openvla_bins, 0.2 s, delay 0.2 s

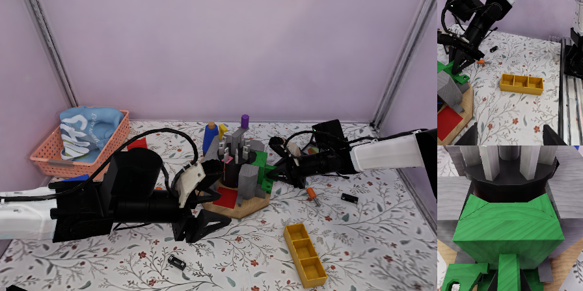R 149 78 816, -82 23 52, 29 -63 72, 14. L 1 122 556, 88 13 45, 29 61 -74, 62. Camera 679, 0 -76 -65

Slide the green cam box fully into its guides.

124 128 129 128 127 128 0 128 128 128 128 128 128 168
